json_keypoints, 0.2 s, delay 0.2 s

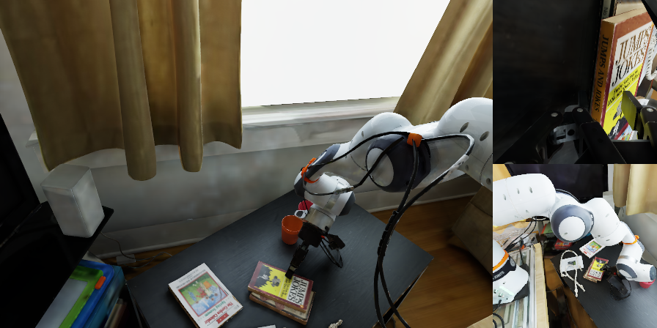R 471 80 28, -42 67 -61, -47 42 78, 39. Camera 22 456 872, 73 -32 -60, -36 -93 6
{"arm": {"points": [522.0, 0.2, 101.5, 485.3, 68.1, 4.9, 457.5, 92.8, 51.0]}}

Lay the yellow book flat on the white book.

{"arm": {"points": [513.5, 3.9, 102.6, 478.0, 70.3, 4.6, 450.0, 95.9, 49.9]}}
